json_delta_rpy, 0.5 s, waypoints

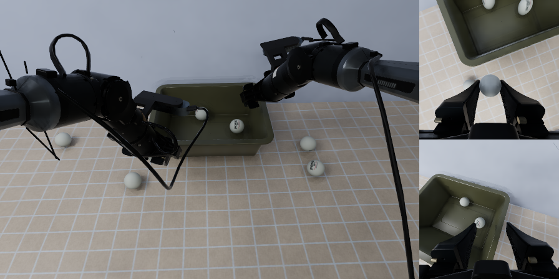R 528 -88 131, 59 23 -78, 37 -93 1, 65. L 361 144 109, 31 -13 -94, -36 -93 1, 39. Camera 15 23 519, 69 2 -72, 0 -100 -2

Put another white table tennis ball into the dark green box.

{"right": {"position": {"x": -17.0, "y": -58.9, "z": -6.1}, "rotation": {"roll": -2.2, "pitch": 6.1, "yaw": -5.1}, "grip": 0.66}, "left": {"position": {"x": 57.8, "y": -26.9, "z": 28.0}, "rotation": {"roll": 0.6, "pitch": 1.1, "yaw": 6.3}, "grip": 0.35}}
